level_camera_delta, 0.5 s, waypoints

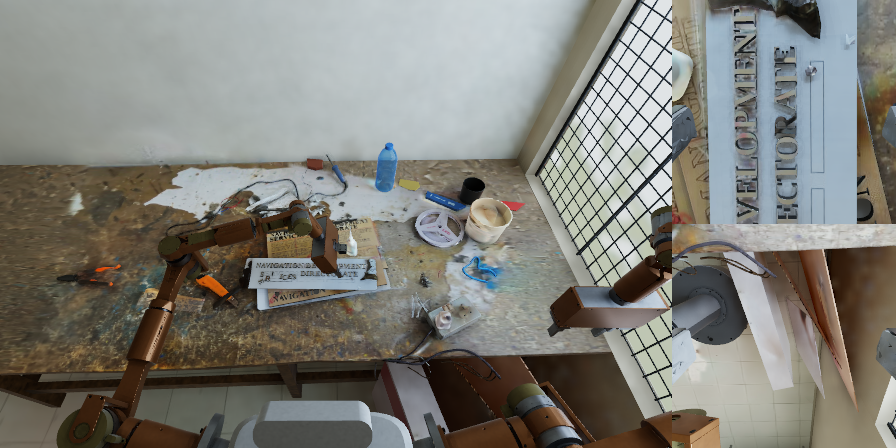R 492 720 281, -2 100 -1, 100 2 -1, 84. L -5 960 608, 40 92 -4, -4 -3 -100, 84. Camera 1053, -1 78 63, 100 2 0

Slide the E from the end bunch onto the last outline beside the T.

R500500500 L487492501500500502501
